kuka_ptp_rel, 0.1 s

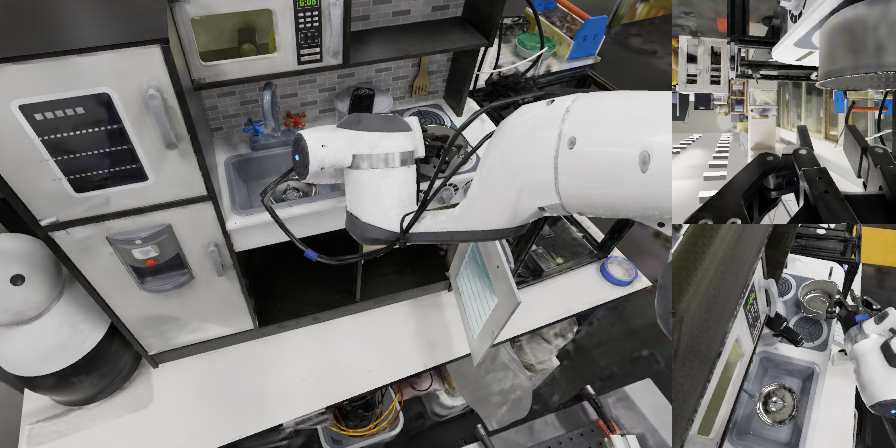R joints 31 19 0 -101 -64 88 120, 611 75 626, 26 -90 -34, 96 27 -1, 30. Camera 66 474 1151, 61 -19 -77, -30 -95 0

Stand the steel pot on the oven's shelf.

PTP_REL {A1 -0.35, A2 0.08, A3 -0.46, A4 -0.67, A5 -0.26, A6 0.93, A7 0.39}
